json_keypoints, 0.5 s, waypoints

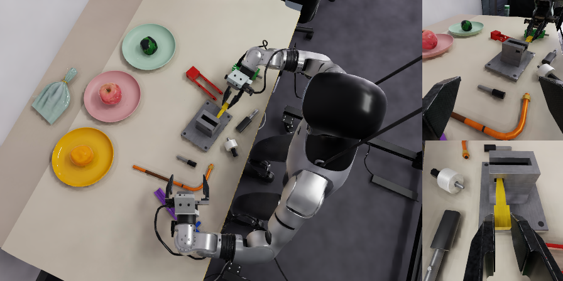R 269 -84 62, 17 85 -50, 98 -19 3, 16. L 272 189 121, 40 -90 -20, -92 -40 -1, 82. Camera 153 304 972, 12 -27 -96, -91 -40 0
{"right": {"points": [248.4, -186.1, 121.8, 251.8, -81.1, 61.1, 286.7, -87.7, 62.1]}, "left": {"points": [224.9, 296.8, 144.7, 225.7, 168.7, 120.6, 318.9, 209.5, 121.5]}}

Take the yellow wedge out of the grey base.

{"right": {"points": [244.9, -205.6, 121.2, 255.8, -102.0, 60.8, 275.4, -105.8, 61.1]}, "left": {"points": [224.9, 296.8, 144.8, 225.7, 168.7, 120.7, 318.9, 209.6, 121.6]}}
